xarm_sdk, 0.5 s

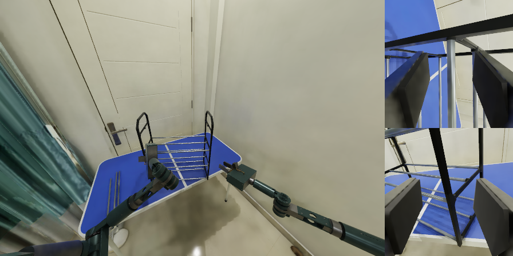R 561 -184 228, 75 65 -14, 62 -76 -19, 39. L 570 255 299, 75 49 -44, 49 4 87, 33. Base. Camera 99 -1 730, 88 0 -47, 0 -100 0
right.set_servo_cartesian([560.6, -183.7, 227.9, -127.3, -76.3, -12.6])
right.set_gripper_position(419)
left.set_servo_cartesian([570.2, 254.9, 298.8, 116.8, -12.1, 116.9])
left.set_gripper_position(348)
base.move(0.0, 0.0, 0.0)

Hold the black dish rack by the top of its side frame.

right.set_servo_cartesian([575.2, -176.4, 234.1, -125.4, -77.4, -11.8])
right.set_gripper_position(425)
left.set_servo_cartesian([570.3, 255.1, 298.7, 116.8, -12.1, 116.9])
left.set_gripper_position(334)
